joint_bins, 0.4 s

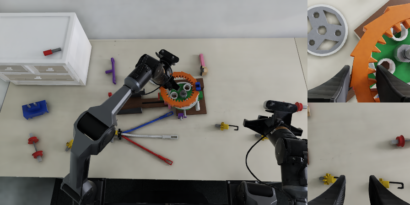R joints -7 48 -41 -3 49 3, 228 -330 241, 60 -12 -79, -18 -98 1, 26. L joints -35 122 -108 -3 61 4, 417 0 154, 25 -22 -94, -60 -80 3, 29. Camera -11 4 989, 37 5 -93, 2 -100 -4

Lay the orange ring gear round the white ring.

128 128 128 128 128 128 70 125 141 128 129 116 125 0
